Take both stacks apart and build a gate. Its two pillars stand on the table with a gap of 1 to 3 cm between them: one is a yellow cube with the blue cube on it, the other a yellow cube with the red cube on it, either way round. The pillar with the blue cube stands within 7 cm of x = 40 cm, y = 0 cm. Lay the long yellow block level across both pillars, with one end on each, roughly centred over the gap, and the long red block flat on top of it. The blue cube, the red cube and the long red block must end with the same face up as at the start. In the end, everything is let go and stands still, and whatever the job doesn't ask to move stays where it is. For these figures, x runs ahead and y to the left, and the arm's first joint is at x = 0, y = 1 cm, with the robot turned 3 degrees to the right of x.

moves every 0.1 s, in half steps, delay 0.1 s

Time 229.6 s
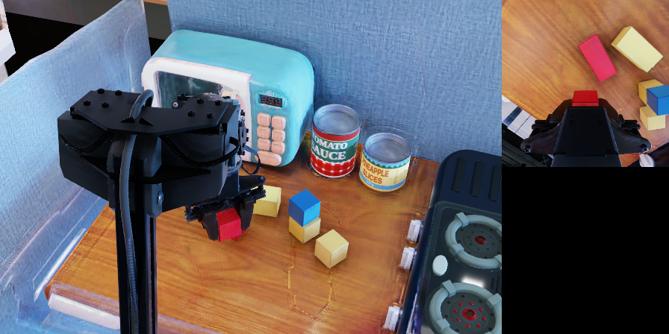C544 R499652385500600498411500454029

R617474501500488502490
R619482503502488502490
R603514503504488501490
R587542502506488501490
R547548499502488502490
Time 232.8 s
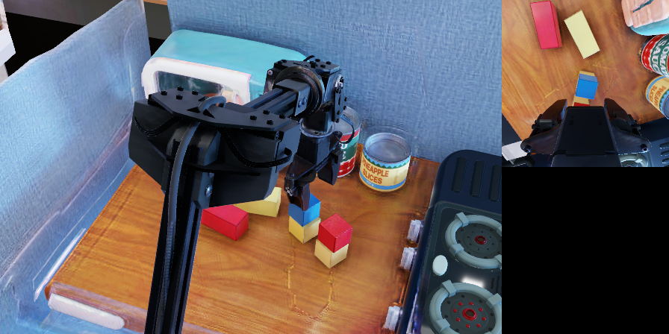C544 R513650400500600501449501414047

R430556567502440500500
R458550538500454500500
R479542517500464500500
R493522507500482500500
R498508502
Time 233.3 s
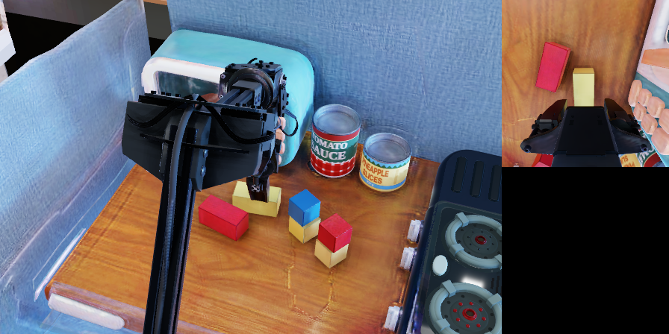C544 R505659406500600499479499402047

hold
hold
R502522498
R505544495
R505546493
R501538492
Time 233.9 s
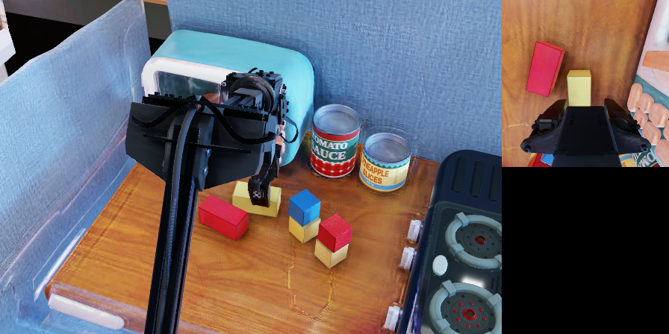C544 R505664407500600501479501402047

R501520496
R501508496
R500506498
R500506498
R501504496
R500504498
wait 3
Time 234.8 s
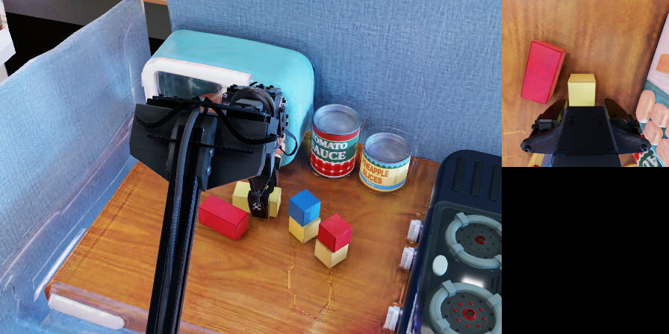C544 R505666407500600500480500402047

hold
R500500498498500500460
R498500500498500500460
R500500500500500502469
R500500500500500500473
R500500500500500500473
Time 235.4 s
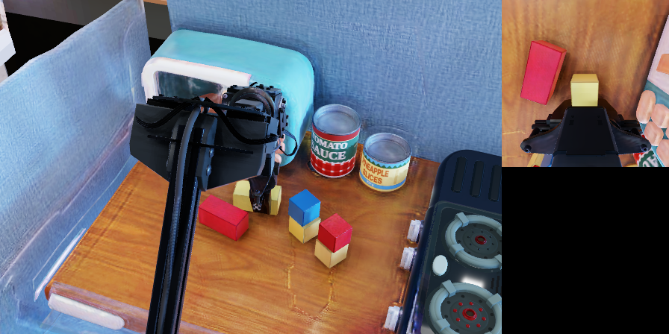C544 R505666407500600500480500402028

R500500500500500500473
R500474502
R500448502
R504420499500516500490
R510398501504530499490
R524396487505536497490
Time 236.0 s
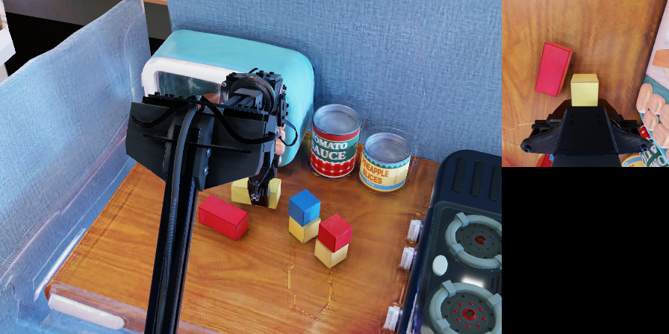C544 R505656405499600497471497404028

R537404471504540499490
R557434456504542499490
R572460446507542497490
R569496441504544499490
R563516444502546498490
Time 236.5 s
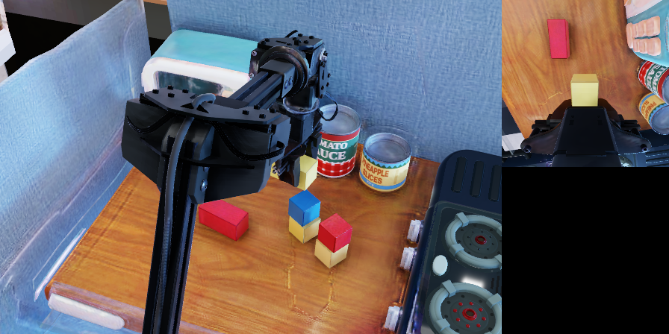C544 R518644394499600499439498421028

R540526461500536498490
R524530477498528500490
R509524491500516500490
R503520496
R500516498
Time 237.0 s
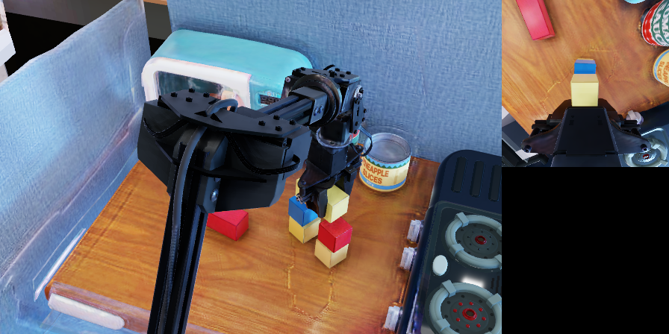C544 R524649389500600499425499434028

R500514500
R502506500
hold
hold
hold
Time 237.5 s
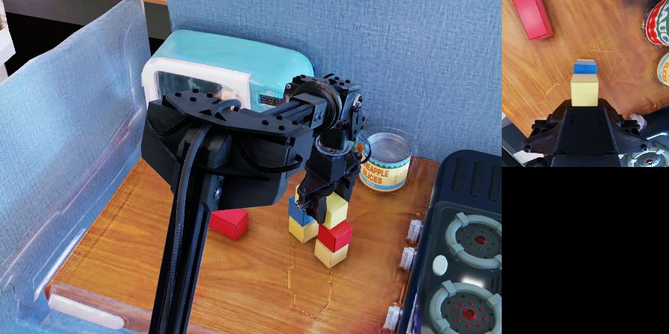C544 R524651389499600499425499434030

R500500498500502500524
R500500500500502500524
R500500500500500500519
hold
hold
hold
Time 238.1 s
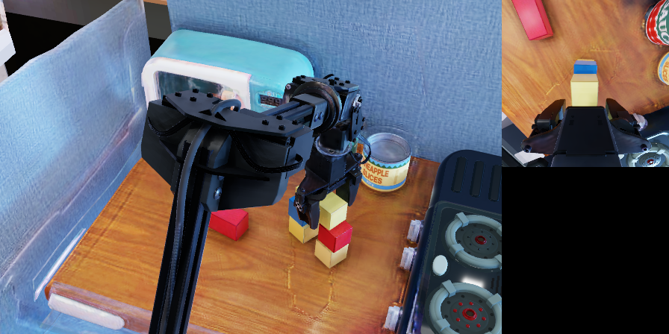C544 R524651389499600499424499435051

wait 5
R500474500
R502448500
R477436509502494498500
R453426519505486497500
R421464527504482499500
R396504536505480497500
R391542531500476498500
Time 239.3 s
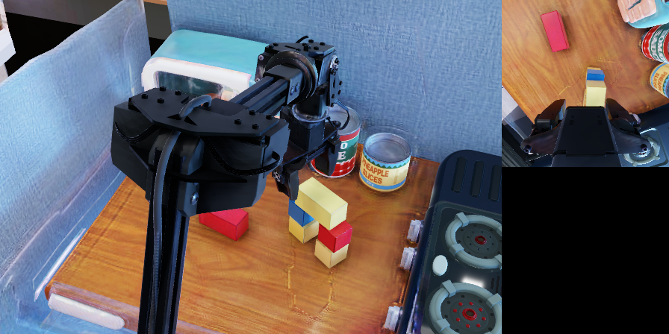C544 R512642393500600500429500429051

R391566525496476499500
R415568518496478499500
R432572512496478501500
R459556504496482499500
R482542499496484499500
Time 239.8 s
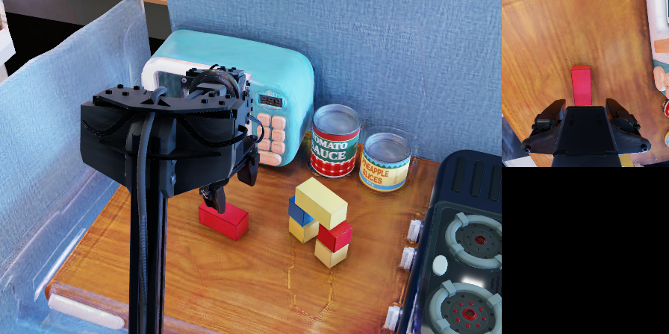C544 R493657398499600500443500418051

R492522499498488500500
R496508499
R496502499
R496502499
hold
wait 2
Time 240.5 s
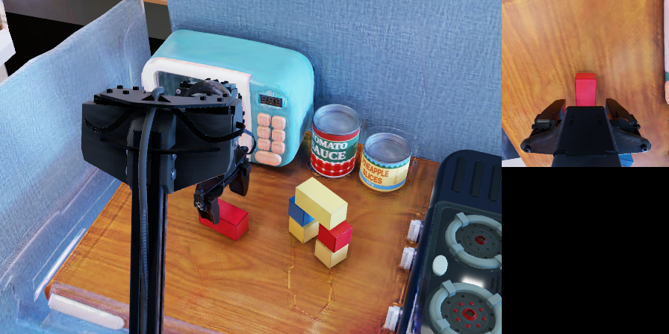C544 R492658398499600500445499416051

hold
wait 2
R502522498
R502542498
R501544494
R501536496
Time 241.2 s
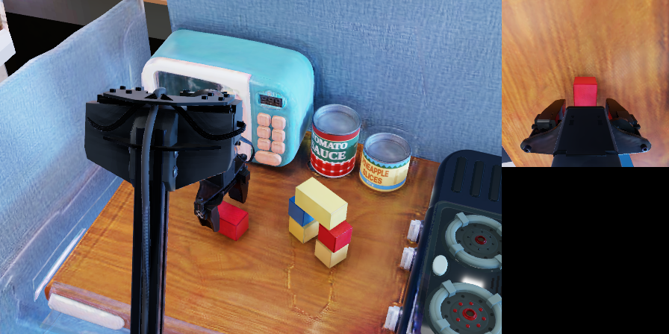C544 R492664398500600500446499416051

R500518498
R502506498
hold
hold
R502500500500500498460
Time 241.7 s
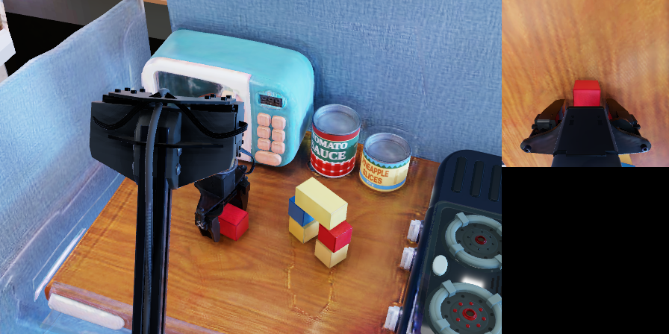C544 R492666398500600499446499416051

R502500500500500500460
R500500500500502500464
R500500500500502500472
R500500500500500500472
R500500500500500500472
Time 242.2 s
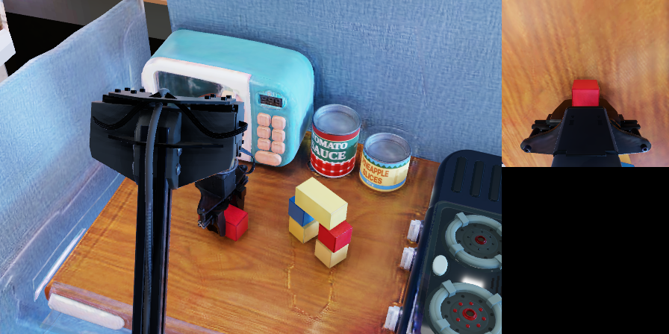C544 R492666397500600498446498416029

R500474502500504500490
R500446502500506500490
R512420502502512500490
R524396503506516499490
R542392502506516499490
R561398495506516499490
R587422488506518499490
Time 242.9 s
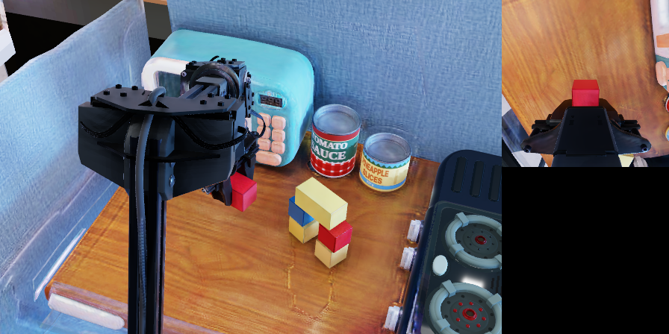C544 R500644395500600498436498423029

R601440484504518501490
R602474480500518500490
R596500479500520500490
R568514490502516500490
R545518496504512499490
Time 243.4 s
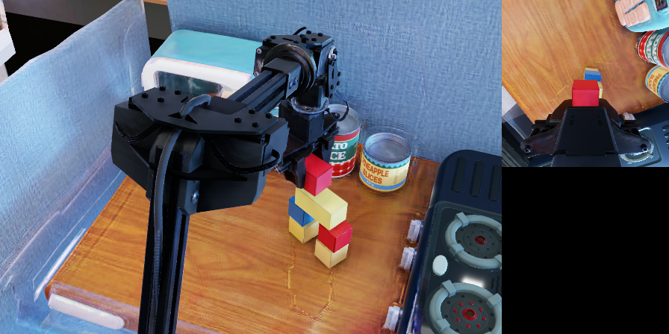C544 R520640391500600498427499432029

R520520499502506500490
R505522497
R500518498
R498512500
R498506502
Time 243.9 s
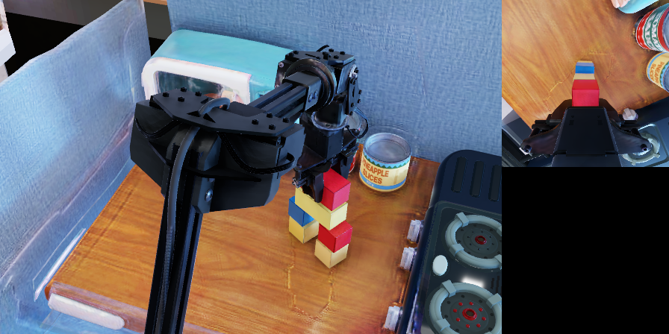C544 R523644391501600499425500434029

R500502502
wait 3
R498500500502500500524
R500500500500500500524
R500502500500500500519
hold
